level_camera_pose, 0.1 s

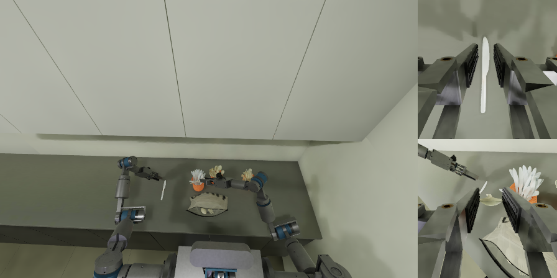R -38 982 552, -68 59 43, 73 47 50, 30. L -394 1211 693, 40 89 22, 91 -41 3, 21. Camera 1283, -1 74 67, 100 1 0
R491746388432559543573547550030 L401803423540589522591459503021

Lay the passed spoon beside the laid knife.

R479745381425556535560537571023 L401803423540589522591459503022
